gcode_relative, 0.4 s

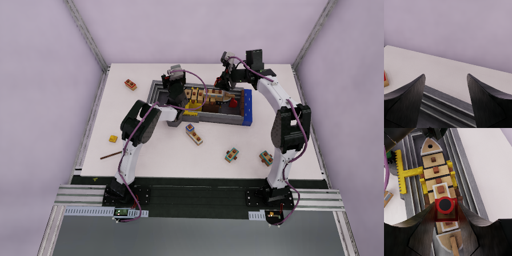R 477 -87 196, 30 87 -39, 95 -32 2, 31. L 557 141 169, 92 35 17, 35 -94 0, 60. Camera -168 6 935, 48 2 -88, 2 -100 -2

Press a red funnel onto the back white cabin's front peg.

T1 G91 G1 X8.1 Y20.3 Z-7.7 A0.7 B0.0 C4.4 S0.0
T2 G91 G1 X0.0 Y0.0 Z0.0 A0.0 B0.0 C0.0 S60.3
